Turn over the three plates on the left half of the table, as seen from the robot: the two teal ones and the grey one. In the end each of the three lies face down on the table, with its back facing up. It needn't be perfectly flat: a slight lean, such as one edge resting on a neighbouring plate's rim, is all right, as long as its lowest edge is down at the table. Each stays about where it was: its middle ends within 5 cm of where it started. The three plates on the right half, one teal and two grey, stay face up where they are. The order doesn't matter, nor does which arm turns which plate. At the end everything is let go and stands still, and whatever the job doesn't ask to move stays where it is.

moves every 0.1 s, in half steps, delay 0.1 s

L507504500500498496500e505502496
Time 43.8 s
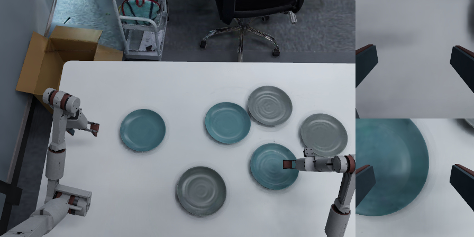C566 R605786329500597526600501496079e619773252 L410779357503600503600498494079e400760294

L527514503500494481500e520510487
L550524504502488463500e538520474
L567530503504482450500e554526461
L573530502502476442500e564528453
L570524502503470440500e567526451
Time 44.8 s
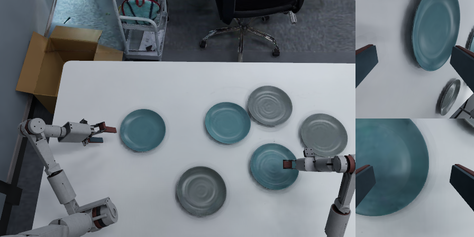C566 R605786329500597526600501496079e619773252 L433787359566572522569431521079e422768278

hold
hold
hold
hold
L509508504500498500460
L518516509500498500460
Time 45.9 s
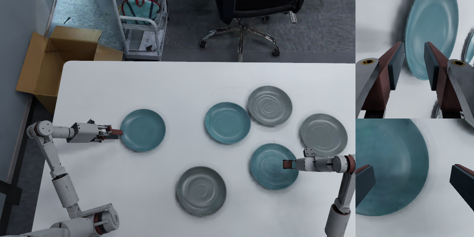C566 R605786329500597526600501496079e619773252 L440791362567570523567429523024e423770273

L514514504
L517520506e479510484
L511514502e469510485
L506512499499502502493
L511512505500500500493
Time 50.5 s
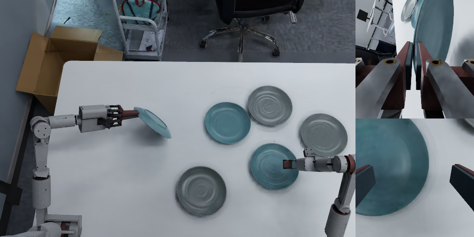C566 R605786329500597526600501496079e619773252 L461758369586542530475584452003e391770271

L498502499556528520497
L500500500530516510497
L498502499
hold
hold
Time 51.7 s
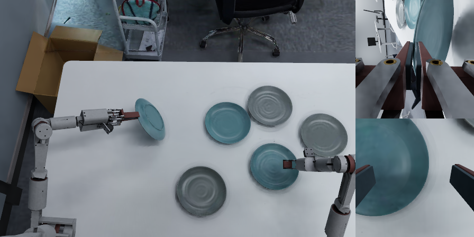C566 R605786329500597526600501496079e619773252 L461762369586542529460591487003e387770269

L506500502500500500513
L497506498500500500514
L486514496500500500505
L483520494500500500506
L483522494499500502505
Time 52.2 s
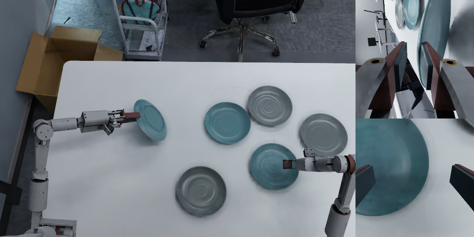C566 R605786329500597526600501496079e619773252 L460764368586542529460591487018e387771268

L483522494499500502507
L484522495500500500505e507506485
L484524495498500499507e510506485
L486524496498500499505
L486524496500500500506
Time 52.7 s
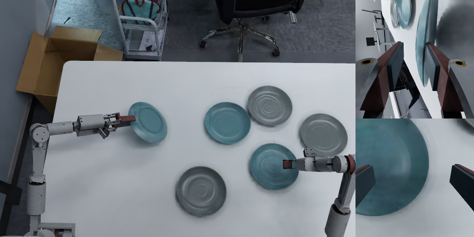C566 R605786329500597526600501496079e619773252 L456770367586543529459590487026e387771264

L486524496
L487526494499498502506
L489526495498498506505
L491526496497500508506
L491526496497500508500
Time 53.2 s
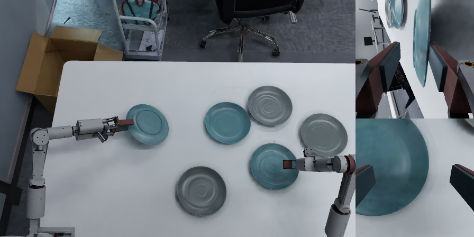C566 R605786329500597526600501496079e619773252 L453776366585544529458590486034e386772261

L492526497497500508506
L492526497497500508505
L492528497497500505500
L493528496497502505500
L495528497497500508500
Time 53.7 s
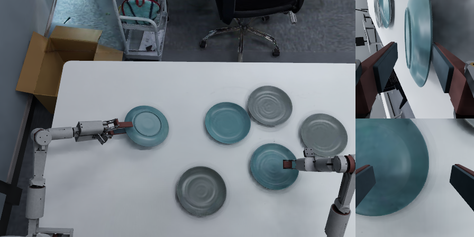C566 R605786329500597526600501496079e619773252 L451783366582550528452586484040e385772261

L494526498497500508500
L495526497498500506500e485496497
L496526500498500506500e483496496
L492526495
L487522494498500503500
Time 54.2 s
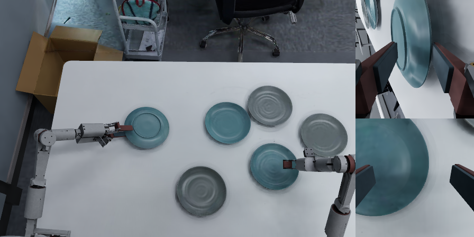C566 R605786329500597526600501496079e619773252 L449790365579556527447583482040e382771260

L481516493
L477510492
L474506493
L475502491
L484502495e477494492
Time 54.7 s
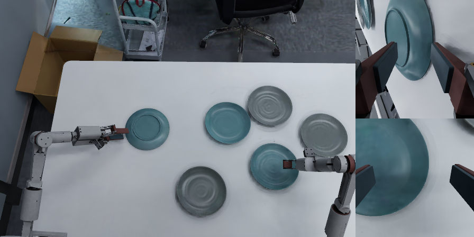C566 R605786329500597526600501496079e619773252 L444793363578557526446582482040e380771258

L486494496e474492495
L481486493
L484480495
L489478498
L496474500
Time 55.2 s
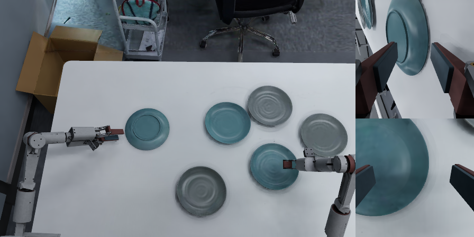C566 R605786329500597526600501496079e619773252 L441790361578557526446582482040e375769257

L497472501
L500472500
L500474500
L500484500
L499496502
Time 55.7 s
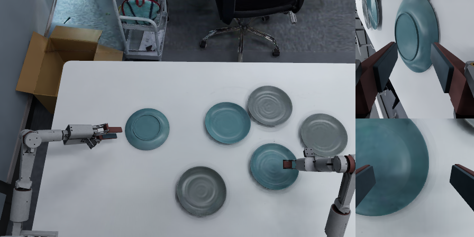C566 R605786329500597526600501496079e619773252 L440784361578557526446582482040e374768259

hold
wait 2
L509500504e501500506
L536500514497502498500e509498523
L572502525496506495500e518496545
L605500537494508494500e527492565
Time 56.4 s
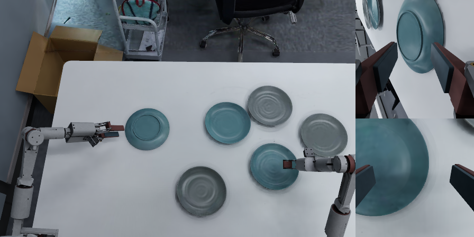C566 R605786329500597526600501496079e619773252 L444784363578557525446582481040e374768263

L631500537491510496500e533486581
L651498535493512500500e540478593
L663498531495514504500e546472599
L667500522496516507500e550462604
L661500513499516509500e551454602
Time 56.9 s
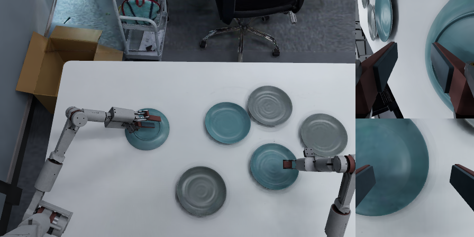C566 R605786329500597526600501496079e619773252 L481785372580558513445581480040e384763284

L645504508503514514500e551450595
L625508502505514518500e549446586
L604508501508512517500e545448574
L580508502507510514500e536454559
L555508500507508512500e528464542
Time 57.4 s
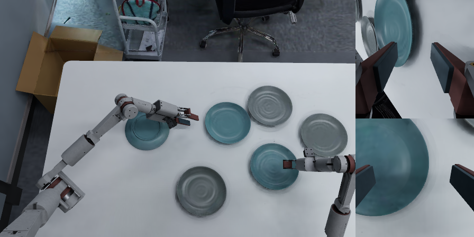C566 R605786329500597526600501496079e619773252 L514787374573568506433573489040e396751306

L531506501505504508500e515478524
L512502500e505492508
hold
hold
hold
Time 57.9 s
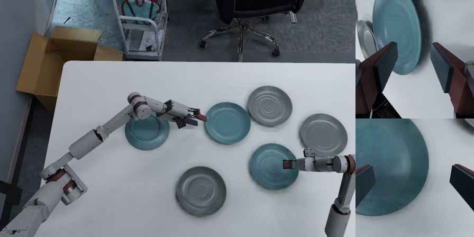C566 R605786329500597526600501496079e619773252 L520788374570571506430571493040e400746311

hold
L508508503500500500483
L515518503500500500483
L521520501500500500488
L521520501
L518520502
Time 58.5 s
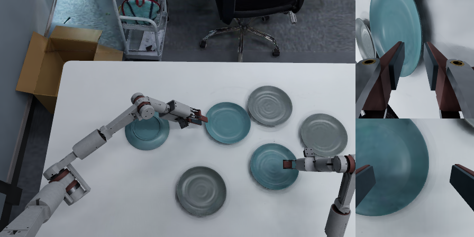C566 R605786329500597526600501496079e619773252 L523791375570571507429570493023e402746311

L518520502
L519522500
L513512499e518512490
L510508499500500500494e517510492
L516510501501500498494
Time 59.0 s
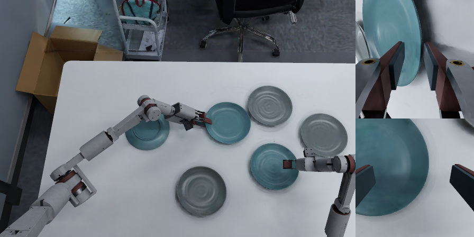C566 R605786329500597526600501496079e619773252 L527795375570571506429570493022e407748310

L509508501500500500478
L503502499500500500481
L500498500500500500491
L500500500500500500495
L500500500500500500495
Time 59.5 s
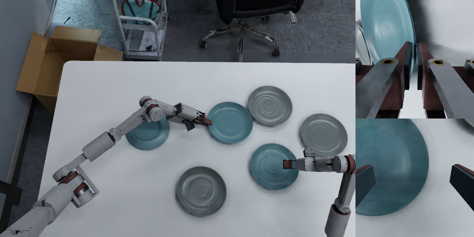C566 R605786329500597526600501496079e619773252 L529796376570571507429571494005e409748310

L500500500500500500495
L502488501499500497495
L504476500499500494495
L504472500502500494495
L504474500502500494496
L506474499500500493496
L504472500500500493496
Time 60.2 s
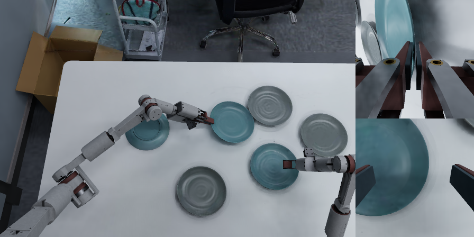C566 R605786329500597526600501496079e619773252 L531790375574567506433574494004e408748310

L506472502494494494496
L506472502488488492497
L507472500479482491497
L507474500474478493497
L509472501472478492497
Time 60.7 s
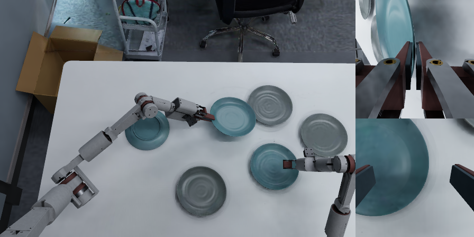C566 R605786329500597526600501496079e619773252 L531784376577564507439576478004e408749309

L509472501472478489497
L509474501472476489497
L509474501470478490497
L512472500470480490497
L512472500470478490497
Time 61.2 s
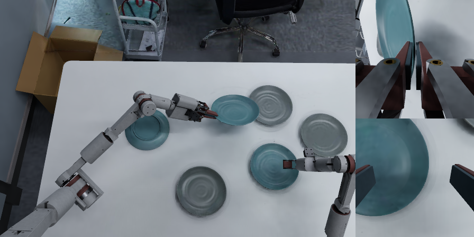C566 R605786329500597526600501496079e619773252 L533777376581559507454570445004e411751307

L513472501470478490497
L513474501470480490497
L513474501469480492497
L512474500468480491497
L514474500469480489497
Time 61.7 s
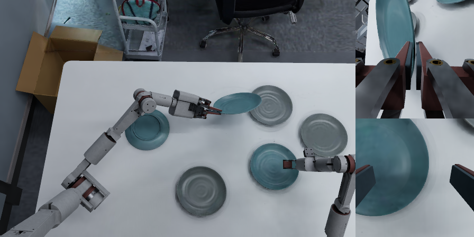C566 R605786329500597526600501496079e619773252 L536770376584554508473552419004e416752305

L516474501469480489497
L516474501469482489497e505496503
L516474501470482490497e500494507
L513478501469482492497
L516478501468482491497
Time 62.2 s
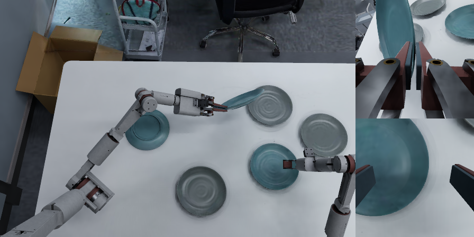C566 R605786329500597526600501496079e619773252 L541764376587549508494526404004e419753305

L518478502468482491497
L518476502468484491497e506494506
L519478500469484489497e499492509
L518480502468484491497
L512488500457480493497
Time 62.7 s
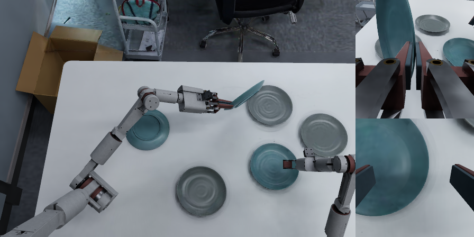C566 R605786329500597526600501496079e619773252 L545758377590544508512495401004e422752305

L504496500447474494497
L500498500436470492497e499502497
L500500500424466492497e494500501
L500500500423464493497
L500498500424464492497
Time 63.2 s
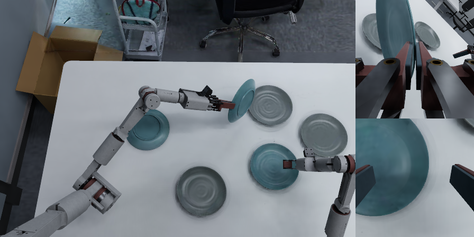C566 R605786329500597526600501496079e619773252 L546757377590543508535439429004e425752304

L504496498424464492497
L503500499422464492497e500500500
L503498499436470492497e483496508
L497502501450476496497
L500500500473488497497
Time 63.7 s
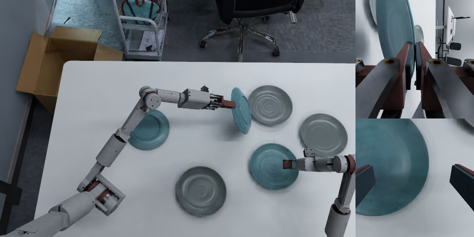C566 R605786329500597526600501496079e619773252 L546757376590543508543410496004e428753302

L500498500494498498497e493498503
Le491498503
hold
hold
hold
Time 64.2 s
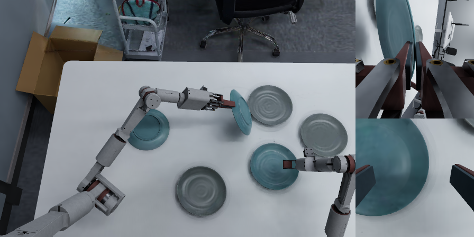C566 R605786329500597526600501496079e619773252 L547756376590542508542409504004e427753302

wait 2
L501512498
L501524498
L500528500e475502505
L500530500e469500508
L497522501
L500512500
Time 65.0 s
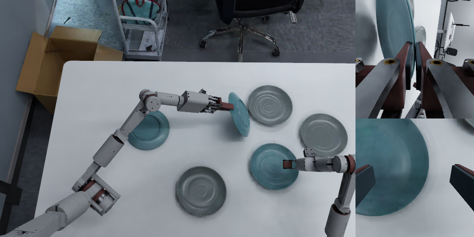C566 R605786329500597526600501496079e619773252 L546763377590542508542409504004e423754303

L500510500
L503506499502500501514e478494512
L506500502500500500513e478490516
L494508501500500500514
L484516499500500500505
